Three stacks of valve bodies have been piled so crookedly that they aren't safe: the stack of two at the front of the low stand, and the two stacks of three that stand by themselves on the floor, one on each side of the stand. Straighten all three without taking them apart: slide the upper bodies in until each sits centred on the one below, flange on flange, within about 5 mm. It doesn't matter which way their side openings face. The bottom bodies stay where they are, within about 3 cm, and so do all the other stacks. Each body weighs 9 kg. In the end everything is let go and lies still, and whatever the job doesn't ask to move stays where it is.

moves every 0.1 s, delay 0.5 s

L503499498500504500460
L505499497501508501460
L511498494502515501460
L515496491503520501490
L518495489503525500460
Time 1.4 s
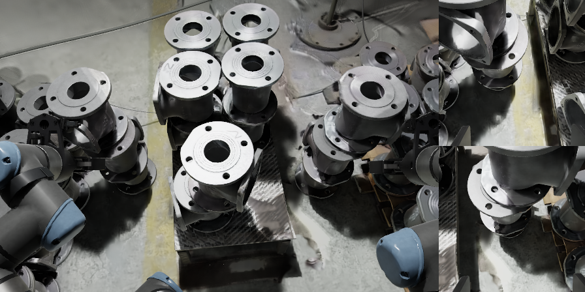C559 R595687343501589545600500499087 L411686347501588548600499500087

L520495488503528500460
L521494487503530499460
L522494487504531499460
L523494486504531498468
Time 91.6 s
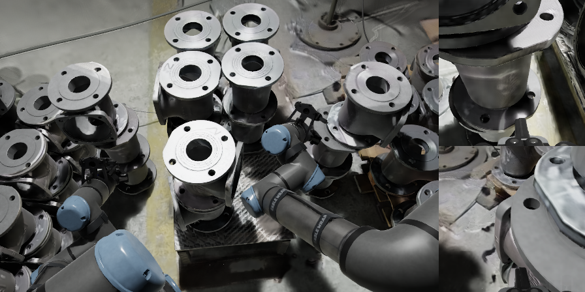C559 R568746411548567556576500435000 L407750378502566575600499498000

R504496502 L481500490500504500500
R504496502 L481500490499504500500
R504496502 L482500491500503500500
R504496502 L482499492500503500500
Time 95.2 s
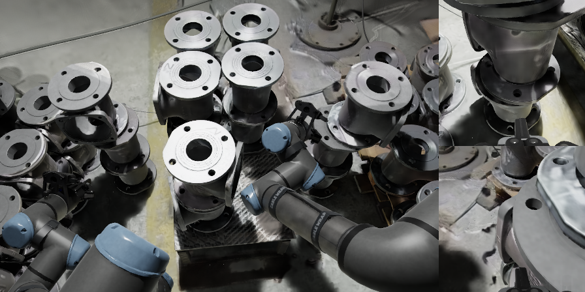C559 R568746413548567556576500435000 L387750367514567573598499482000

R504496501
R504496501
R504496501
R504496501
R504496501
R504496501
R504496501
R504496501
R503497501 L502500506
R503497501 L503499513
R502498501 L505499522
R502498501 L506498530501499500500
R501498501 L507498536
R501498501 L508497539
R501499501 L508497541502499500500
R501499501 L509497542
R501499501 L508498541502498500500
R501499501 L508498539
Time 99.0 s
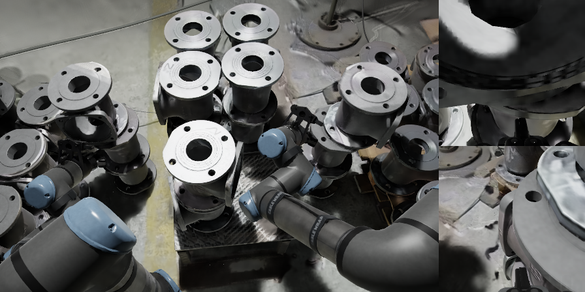C559 R565748410547567558578500437000 L391749393512565575599500485000

R522503439500468500500
R529502437500468500500
R540502435500469500500
R550501432501469500500
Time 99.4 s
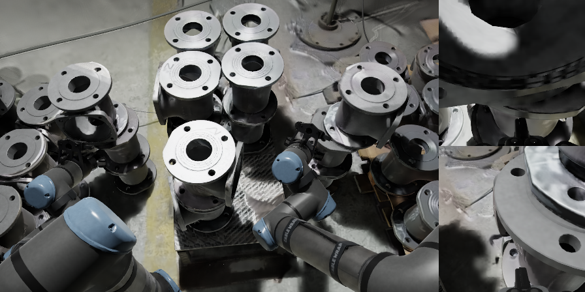C559 R566749395534567566589500455000 L391749393512565575599500485000

R554501435501472500500
R555500439501474500500
R548500448501479500500
R541499457501483500500
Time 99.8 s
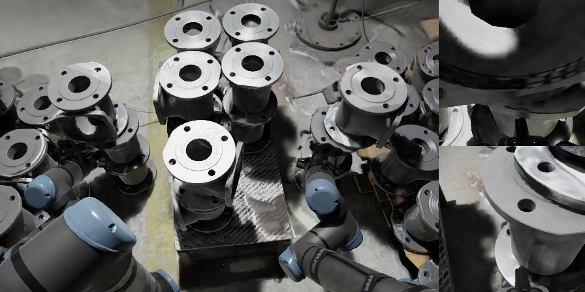C559 R572750381515567572598500480000 L391749393512565575599500485000

R528499470501488500500
R517499481501493500500
R509500489501496500500
R504500494
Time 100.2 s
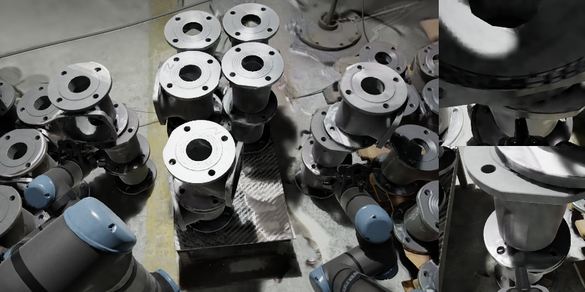C559 R586750366498568574600500503000 L391749393512565575599500485000

R502500497
R501500498
hold
hold
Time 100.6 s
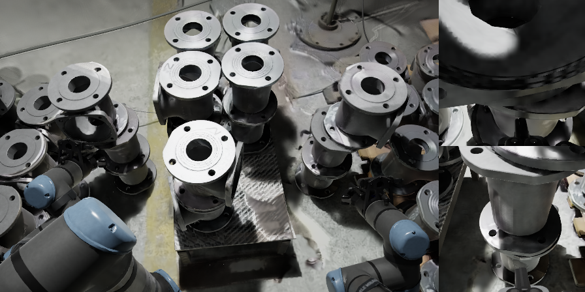C559 R592750360491567574599500512000 L391748393512565575599500485000

hold
hold
hold
R502500506 L500499500
